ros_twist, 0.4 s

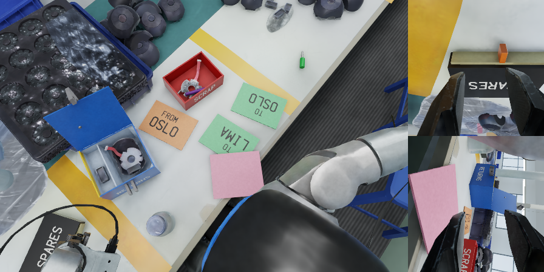R 6 -166 88, 70 69 -19, 12 15 98, 34. L 299 222 70, 32 10 -94, -32 95 -1, 34. Camera 102 10 690, 18 -25 -95, -82 -57 0

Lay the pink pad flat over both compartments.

right_twist: {linear: {x: 0.001, y: 0.000, z: -0.003}, angular: {x: 0.00, y: 0.00, z: 0.00}}
right_gripper: {position: 0.034}
left_twist: {linear: {x: 0.000, y: 0.000, z: 0.000}, angular: {x: 0.00, y: 0.00, z: 0.00}}
left_gripper: {position: 0.034}
